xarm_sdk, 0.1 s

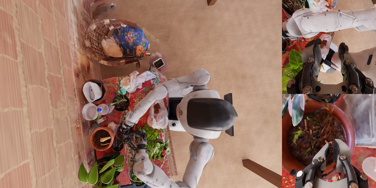R 577 190 129, 42 56 -72, 90 -37 23, 8. L 410 126 468, 8 -77 -63, -66 -52 55, 34. Camera 406 -52 1452, 1 -7 -100, -100 -2 0
right.set_servo_cartesian([577.1, 189.8, 129.1, 162.1, -41.3, 79.5])
right.set_gripper_position(56)
left.set_servo_cartesian([409.8, 126.4, 468.0, 138.9, -33.6, -26.2])
left.set_gripper_position(242)

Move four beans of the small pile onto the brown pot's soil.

right.set_servo_cartesian([578.9, 193.4, 122.6, 161.9, -41.1, 79.5])
right.set_gripper_position(0)
left.set_gripper_position(247)
